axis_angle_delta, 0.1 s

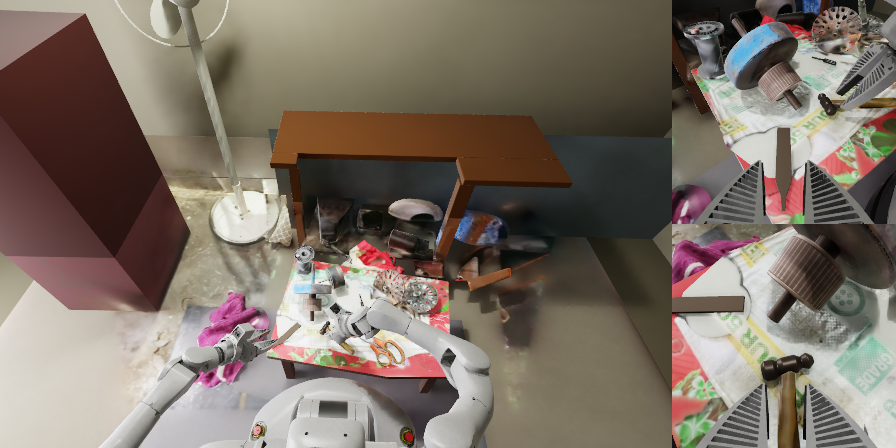R 505 22 35, 30 34 -89, 73 -68 -2, 36. L 448 241 98, 55 -50 -67, -67 -75 0, 41. Camera -87 -20 1337, 66 3 -75, 4 -100 0

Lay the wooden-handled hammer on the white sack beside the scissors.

right position: -0.6 -1.3 4.3; rotation: 0.52 -0.85 0.02 3.4; gripper: 3.8
left position: 0.0 0.0 0.0; rotation: 0.93 0.00 -0.36 0.1; gripper: 4.2
